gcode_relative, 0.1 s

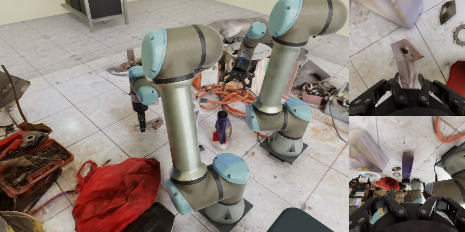R 290 -177 239, -32 77 -55, -93 -36 3, 88. L 551 179 64, 0 0 -100, -86 52 0, 63. Camera -252 719 884, 57 -54 -62, -68 -73 1

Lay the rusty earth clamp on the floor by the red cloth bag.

T2 G91 G1 X0.3 Y17.1 Z-2.3 A0.0 B0.0 C0.0 S22.9
